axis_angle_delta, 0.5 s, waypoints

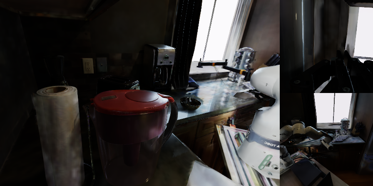R 669 -166 50, 59 79 -18, 10 14 98, 9. Camera -600 336 403, 88 31 -37, 35 -94 4

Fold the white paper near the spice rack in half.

position: -0.5 0.1 0.2; rotation: -0.50 0.86 -0.01 1.0; gripper: 0.0
